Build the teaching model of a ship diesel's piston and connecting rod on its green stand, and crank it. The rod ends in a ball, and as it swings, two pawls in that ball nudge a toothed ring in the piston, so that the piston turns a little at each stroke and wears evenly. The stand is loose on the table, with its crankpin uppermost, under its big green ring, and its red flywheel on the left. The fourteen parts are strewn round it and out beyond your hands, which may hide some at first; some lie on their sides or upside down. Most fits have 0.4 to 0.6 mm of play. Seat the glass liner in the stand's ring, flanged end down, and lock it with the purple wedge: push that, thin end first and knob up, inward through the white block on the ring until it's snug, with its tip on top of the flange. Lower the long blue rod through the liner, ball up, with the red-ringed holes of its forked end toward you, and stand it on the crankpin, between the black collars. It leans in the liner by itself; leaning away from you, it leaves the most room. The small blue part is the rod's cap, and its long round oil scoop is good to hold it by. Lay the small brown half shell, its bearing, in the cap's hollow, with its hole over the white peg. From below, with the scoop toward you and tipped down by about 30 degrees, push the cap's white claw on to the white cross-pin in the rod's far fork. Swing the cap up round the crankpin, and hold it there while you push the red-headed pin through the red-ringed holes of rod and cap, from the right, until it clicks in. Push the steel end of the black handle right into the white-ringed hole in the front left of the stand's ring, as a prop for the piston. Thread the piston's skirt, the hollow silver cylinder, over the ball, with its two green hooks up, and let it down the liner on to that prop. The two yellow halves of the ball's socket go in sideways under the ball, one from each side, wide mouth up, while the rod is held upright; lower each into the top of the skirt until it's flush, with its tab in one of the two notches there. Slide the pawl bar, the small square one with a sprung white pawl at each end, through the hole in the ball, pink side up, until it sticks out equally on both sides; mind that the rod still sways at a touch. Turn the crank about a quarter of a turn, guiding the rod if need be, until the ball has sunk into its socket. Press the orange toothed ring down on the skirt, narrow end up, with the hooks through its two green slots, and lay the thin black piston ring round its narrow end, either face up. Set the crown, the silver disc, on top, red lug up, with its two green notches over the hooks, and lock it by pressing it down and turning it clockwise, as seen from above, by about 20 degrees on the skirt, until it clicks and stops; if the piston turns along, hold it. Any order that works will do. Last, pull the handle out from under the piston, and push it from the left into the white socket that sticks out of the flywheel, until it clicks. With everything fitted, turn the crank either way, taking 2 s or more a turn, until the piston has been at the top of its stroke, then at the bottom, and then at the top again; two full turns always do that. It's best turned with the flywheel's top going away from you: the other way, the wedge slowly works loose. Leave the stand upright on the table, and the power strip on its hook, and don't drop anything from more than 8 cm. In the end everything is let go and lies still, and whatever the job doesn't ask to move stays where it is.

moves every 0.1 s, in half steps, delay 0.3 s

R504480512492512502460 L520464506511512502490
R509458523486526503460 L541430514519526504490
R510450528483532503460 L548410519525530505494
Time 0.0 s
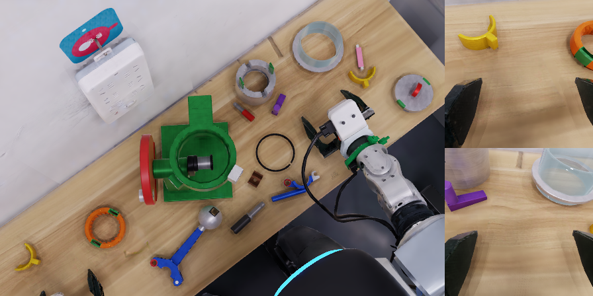C578 R547756324457545579584488553080e578708251 L433755246469551580591493540080e485705193

R510460524483530503479 L541408521525528505500
R510470521483526503492 L535422519521524505500
R507474522485526504500 L535424517521524505500
R509476523485526504500 L537424513521524505500
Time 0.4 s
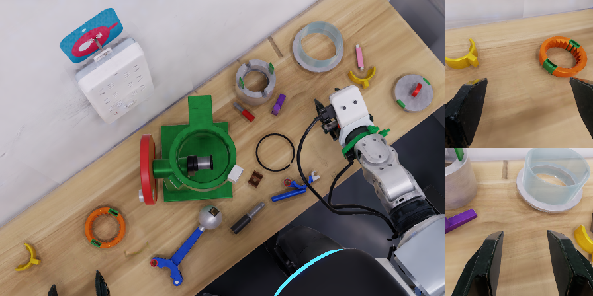C578 R548750327467550580591492542031e577708251 L439746248480543588596491527071e487704188

R508480520486524503500 L534428511518522505500
R509486518484524501500 L535426512520522506500
R508490520484526501500 L537424513521524505500
R509492518486524503500 L535430512519522504500
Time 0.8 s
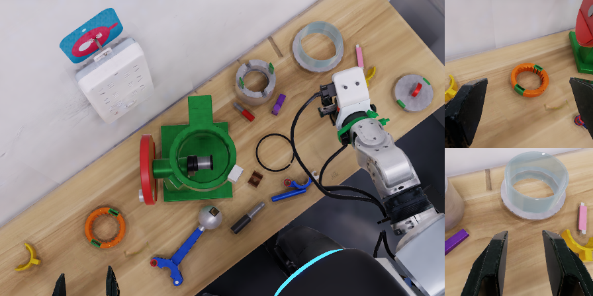C578 R549746331479557579596497528027e574709255 L446733251493532595599490511070e488701184

R509496518486524503500 L536428511521522505500
R511500520483526503500 L539426510521524505500
R507504517483524503500 L535428509519522504500
R509508516483524503500 L535426509519524504500
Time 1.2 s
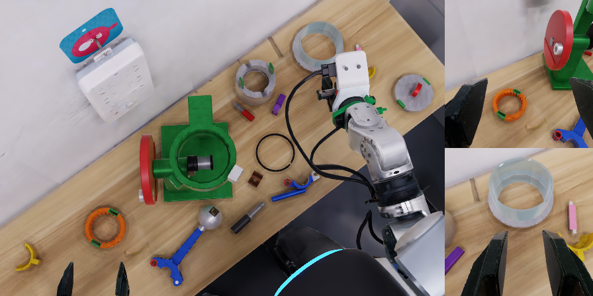C578 R550744335490563577599500513027e569710260 L453722254506520598600492496070e488699181

R509506516484522501500 L536432508518522503500
R506504516486520503500 L534438507517520504500
R503504509490514500500 L524456504512514504500
R503502517487520501500 L510476500506506502500
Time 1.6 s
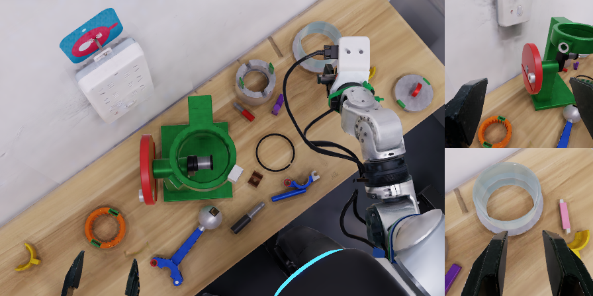C578 R551744339500569572600502498027e563710266 L460709256520509598598496481070e487698180

R505500525483528503500 L501490498
R506504526481530504500 L498494499
R510506521482528502500 L497496498
R507506517484522501500 L497498498
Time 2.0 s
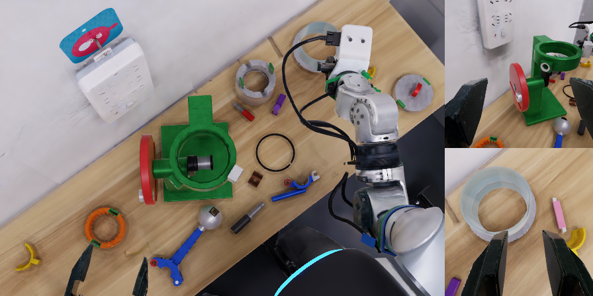C578 R552744342508575566599503485027e558708271 L464703257527503596596499473070e486697180

R504502512491514499500 L497498498
R504498512492512497500
R501494516494514498500
R501492520493516500500
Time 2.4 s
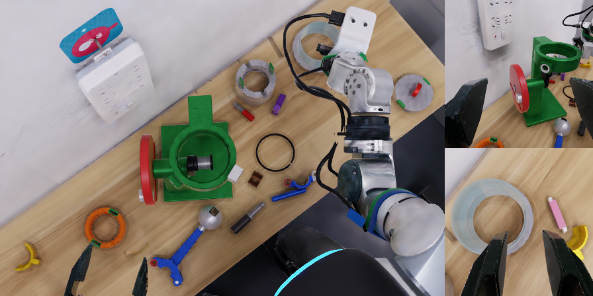C578 R554745345515582556595503469027e553704279 L464702257527503596596499473070e486697180

R504496519491516499500
R501496516494510498500
R496496509
R495492507
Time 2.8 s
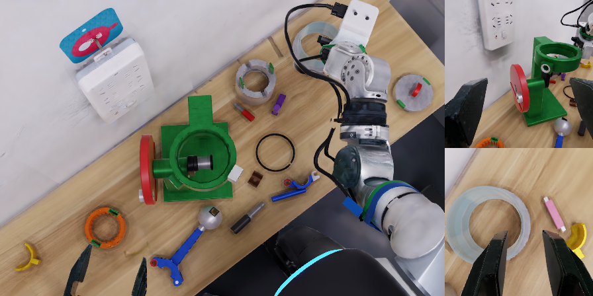C578 R555746347520585549592502460027e551701283 L463702257527503596596499473070e486697180

R495486511
R495486511
R495486511
R495490507
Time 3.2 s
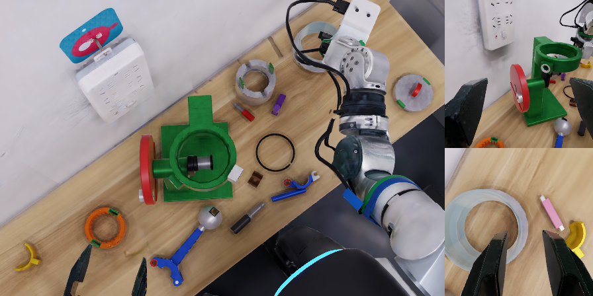C578 R555747348522586546590500456027e550698286 L463702257527503596596499473070e486697180

R497494505
R498496503
R499498502
hold
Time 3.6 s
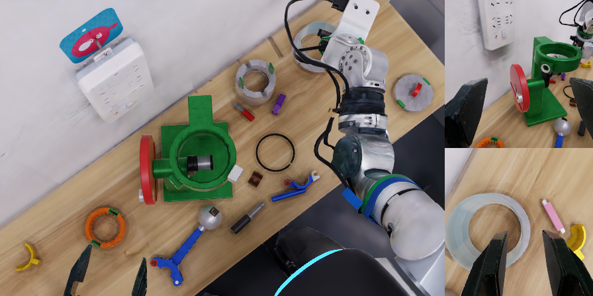C578 R555745349523585547590500457027e550698286 L463702257527503596596499473070e486697180

hold
R502516504
R504534508
R504546508
R502548508
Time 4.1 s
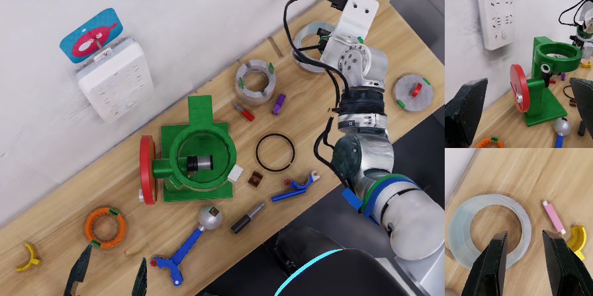C578 R555745349523585547590500457027e550698287 L463702257527503596596499473070e486697180

R501538506
R501532503
R498520499
R500508500
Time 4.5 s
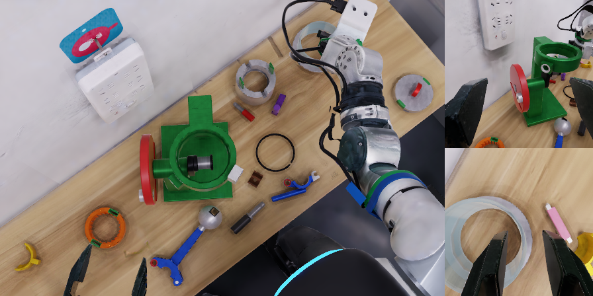C578 R556752351523585547590500457027e552696289 L463702257527503596596499473070e486697180

R498504499501500503473
R498502499501500503473
R498502499502500501487
R500502500500500500494
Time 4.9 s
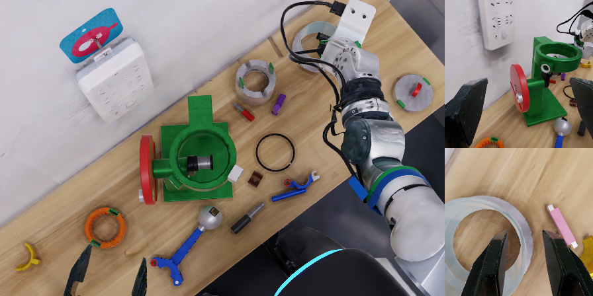C578 R556755351523585547590499457020e553694291 L463702257527503596596499473070e486697180

R501502498500500500495
R499502497499500502495
R501482498
R499462497
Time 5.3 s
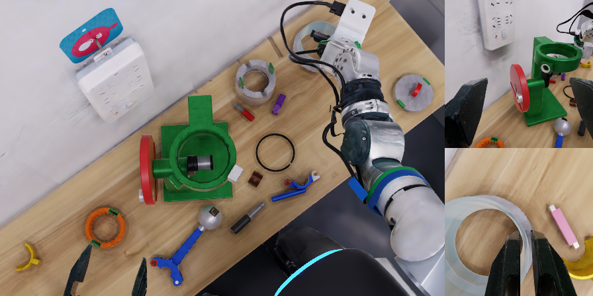C578 R556754351523585548590500457006e553694290 L463702257527503596596499473070e486697180

R499444502
R502434508
R499456504
R498478503
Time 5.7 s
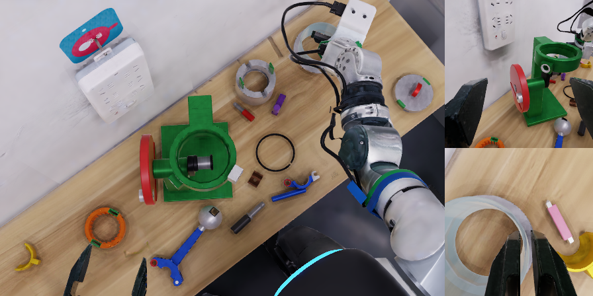C578 R556752350523586547591499458006e552696289 L463702257527503596596499473070e486697180

R497492505
R497494505
R495494504
R497494505
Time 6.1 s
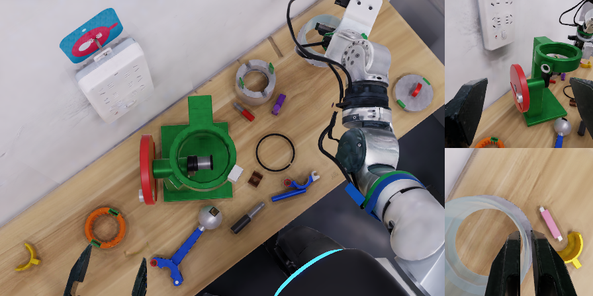C578 R556746350523585547590499457006e552697288 L463702257527503596596499473070e486697180

R497494505
R498496503
R499496504
R499496502
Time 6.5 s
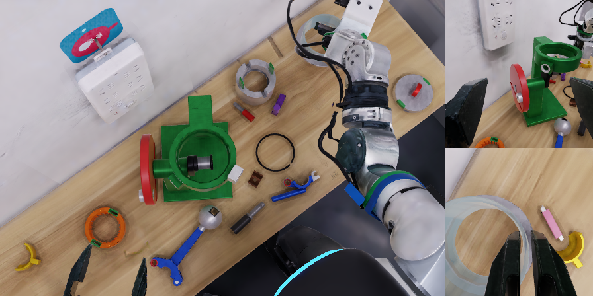C578 R556745351522585547590500457006e552697288 L463702257527503596596499473070e486697180

R499498502
hold
hold
hold
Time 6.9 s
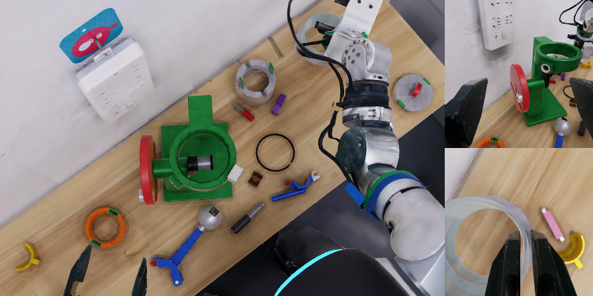C578 R556745351522585547590501457006e552696288 L463702257527503596596499473070e486697180

R494486491500484500495
R489470485501466498495
R486458481501454498494
R483456479501452498495
R483456476498452499494
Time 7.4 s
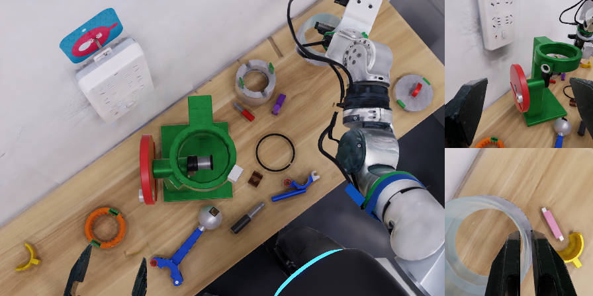C578 R556744350520585548592500461006e552697288 L463702257527503596596499473070e486697180

R483456476498452499495
R484458474498452499495
R482462473498450499495
R482460473499450502495
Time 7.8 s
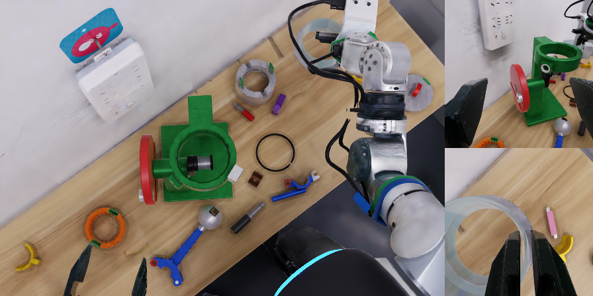C578 R554736347507585553599500488006e557699286 L463702257527503596596499473070e486697180

R476458471498450503495
R465460466497450505495
R466460464497452505495
R467460463498454503494
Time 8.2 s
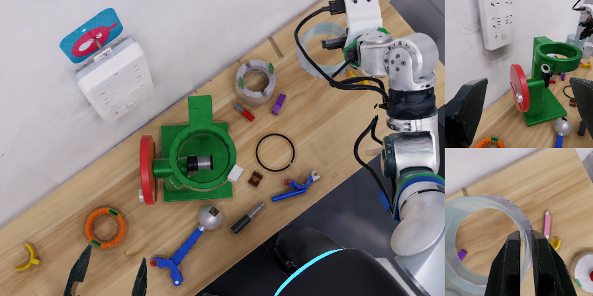C578 R553729345496584554599496513006e567697287 L463702257527503596596499473070e486697180

R467458463498454503495
R461458458495452504495
R462456459496454502495
R456454458495454504495
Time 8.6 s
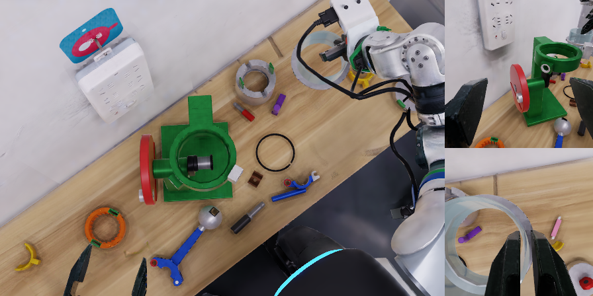C578 R547720339478584549589497546006e578689290 L463702257527503596596499473070e486697180

R455450459497456505494
R455448459498456503494
R455450457498456503494
R458450459499456502495
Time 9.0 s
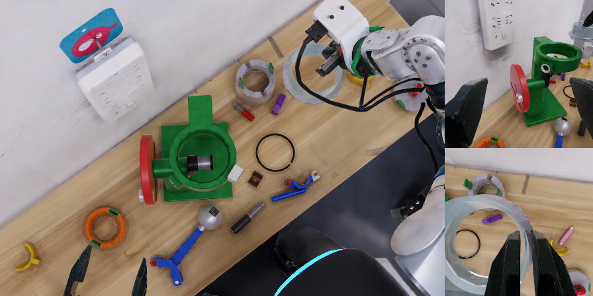C578 R540712332465585539572497570006e582680292 L463702257527503596596499473070e486697180

R462452464500458500494e499440509
R462450467500458500494e495438507
R459450467499458502495
R458458466497458501494
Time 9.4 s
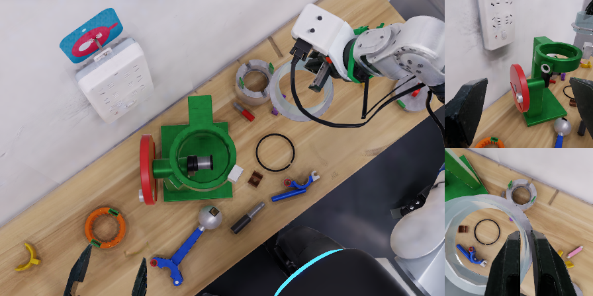C578 R532702324454585526548499588006e582670295 L463702257527503596596499473070e486697180

R458458469500460500494
R454464471500460500495
R449472472500458500494e469470510
R439484472502458501494
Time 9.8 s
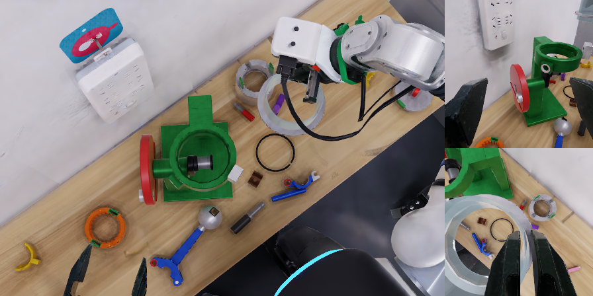C578 R524693317449585511521499598006e579660297 L463702257527503596596499473070e486697180

R434492472501460503494
R428504474501462503494
R426504480501464506494
R441502491503476507495
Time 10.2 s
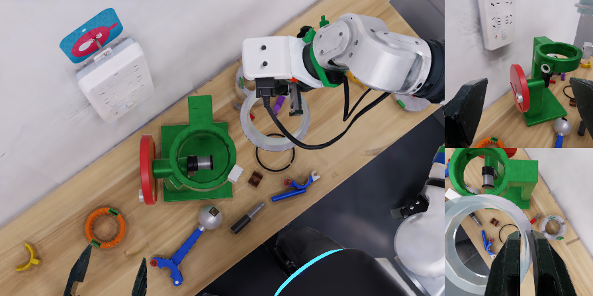C578 R514689309449586496491499600006e573655299 L463702257527503596596499473070e486697180

R440504492503478507494
R432508489503476507494
R430506488503474507494
R440508495503480507495
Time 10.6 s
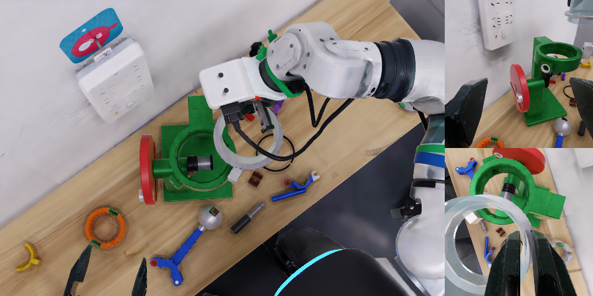C578 R504692303452586484469501595006e563656301 L463702257527503596596499473070e486697180

R450506499503484507494
R454506500502486508494
R460502502502490508494
R464498502502492508494
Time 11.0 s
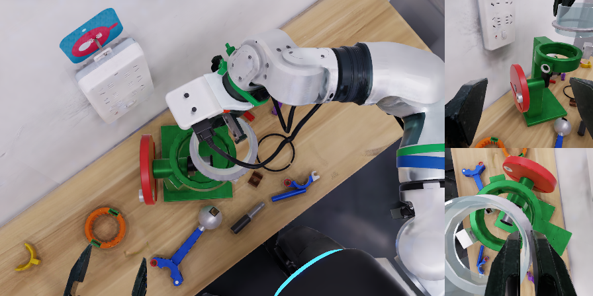C578 R494697299456586476453501588006e554658302 L463702257527503596596499473070e486697180

R472494505503496507494
R480496508503500507494
R486496510502502508494
R487500508500504507494
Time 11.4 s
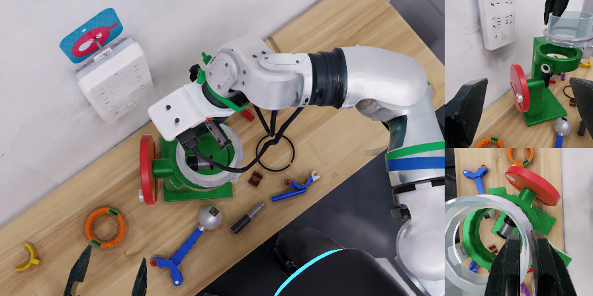C578 R489700297458586472446501584006e550660301 L463702257527503596596499473070e486697180

R487502508500504507495
R487502508500504507494
R487500508500504507494
R487494508500502507494
